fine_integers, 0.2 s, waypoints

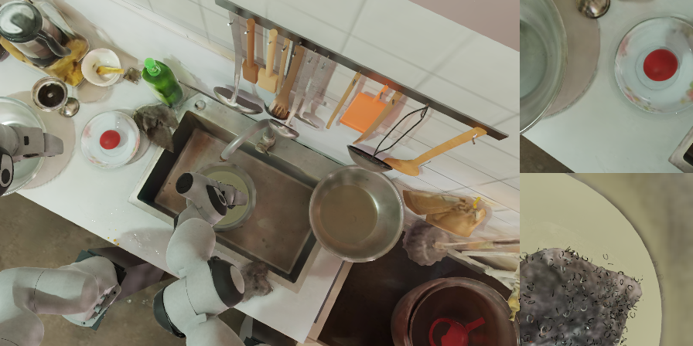R 435 50 78, 11 -42 -90, 24 -87 44, 49. L 281 519 522, 0 0 -100, 58 -82 0, 77. Camera 364 -106 1629, 13 6 -99, 45 -89 0
43502,4951,7809,26681,3562,760,4909,28081,51853,52206,29933,9512,-11,7681

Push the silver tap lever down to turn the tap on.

43463,5668,11997,26603,3626,814,6622,28079,51855,52213,29933,9509,-10,7770
